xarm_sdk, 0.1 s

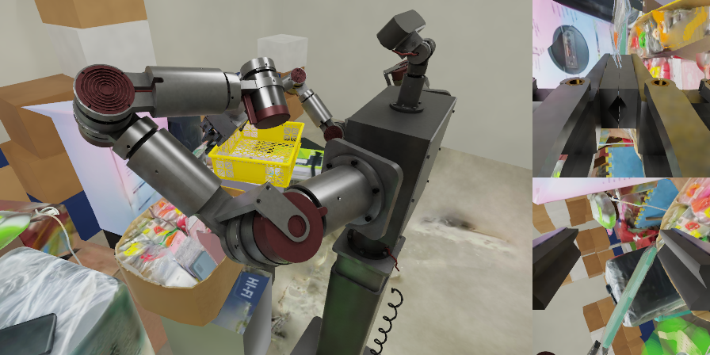R 529 12 262, 40 86 -33, -33 -20 -92, 56. L 395 182 311, 68 -23 -69, -73 -13 -68, 0. Camera -179 703 704, 48 -67 -56, -81 -58 0
right.set_servo_cartesian([528.8, 12.1, 261.9, -109.7, 11.8, -29.1])
right.set_gripper_position(572)
left.set_servo_cartesian([394.8, 182.2, 311.3, -135.7, -14.6, -94.0])
left.set_gripper_position(2)

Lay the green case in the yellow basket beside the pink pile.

right.set_servo_cartesian([527.9, 43.2, 286.8, -108.6, 14.7, -32.4])
right.set_gripper_position(580)
left.set_servo_cartesian([413.4, 155.2, 334.7, -126.6, -12.7, -98.2])
left.set_gripper_position(0)
